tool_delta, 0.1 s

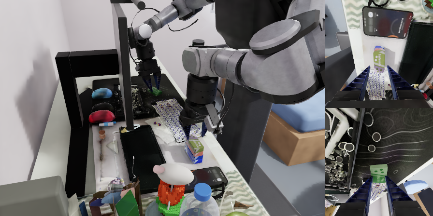R -35 535 1081, 18 96 -21, 77 -1 63, 37. L 117 489 633, 0 100 1, -95 1 -31, 53. Camera 574, 1 51 86, 100 -1 0

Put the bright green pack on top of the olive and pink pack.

R471491484500500501463 L502502489499500500501
